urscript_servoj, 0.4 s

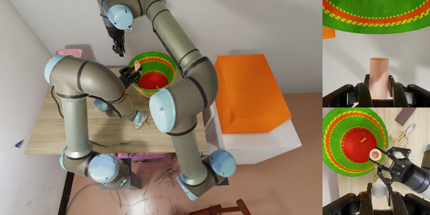R joints 119 -61 49 -79 -90 -54, 545 191 455, 0 0 -100, -99 12 0, 27. L joints 71 -55 136 -261 -108 0, 545 125 337, 80 -60 0, 60 80 0, 35. Camera -130 3 1082, 48 -1 -88, -4 -100 -1
servoj([2.0759, -1.0576, 0.8529, -1.3792, -1.5707, -0.9344]) # right
rq_move(175) # right
servoj([1.2363, -0.9633, 2.3667, -4.5587, -1.8881, 0.0086]) # left
rq_move(154) # left

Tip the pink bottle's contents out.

servoj([2.0171, -1.1483, 1.0327, -1.4677, -1.5710, -0.9932]) # right
rq_move(255) # right
rq_move(255) # left
